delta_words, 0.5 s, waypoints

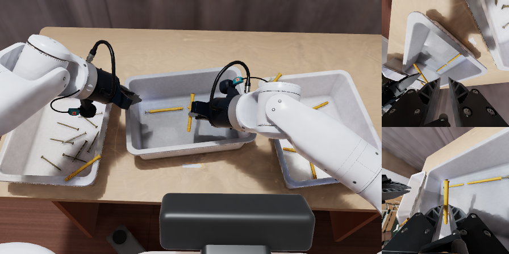R 4 715 463, -64 67 39, 76 61 19, 7. L -126 673 488, 56 77 29, -66 22 72, 15. Camera 835, 0 86 51, 100 0 0

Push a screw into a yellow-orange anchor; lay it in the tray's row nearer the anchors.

R right 13 down 27 away 38 tipnear 23 cw 33 tipright 7 close 7 L left 121 down 43 away 5 tipaway 6 cw 33 tipleft 27 open 1
